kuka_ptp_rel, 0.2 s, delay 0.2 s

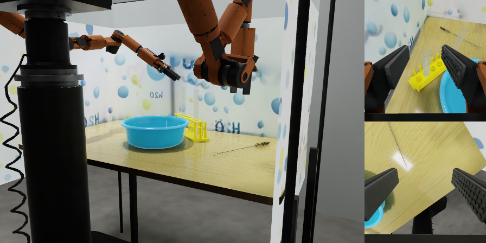R joints 130 -85 -72 -105 -14 146 17, 368 -391 220, -3 1 -100, -70 -71 2, 73. L joints 34 102 71 43 -31 -84 -101, 633 -21 250, 21 -79 -58, -97 -25 0, 47. Camera -532 -668 308, 87 46 -19, 47 -88 0

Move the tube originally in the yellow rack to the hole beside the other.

L: PTP_REL {A1 0.06, A2 0.29, A3 0.02, A4 -1.85, A5 0.02, A6 1.87, A7 0.89}
L: GRIP(47.6)
